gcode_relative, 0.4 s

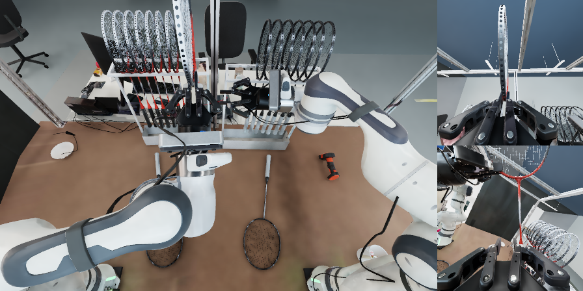R 516 -17 682, 5 100 -3, 85 -3 53, 35. L 392 62 843, 83 5 56, 5 -100 2, 10. Camera 6 8 1116, 58 -2 -81, 1 -100 3

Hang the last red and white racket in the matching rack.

T1 G91 G1 X10.8 Y-28.7 Z-90.2 A-11.9 B17.0 C-11.1 S33.7
T2 G91 G1 X57.2 Y13.9 Z84.4 A0.0 B-0.4 C2.0 S0.0
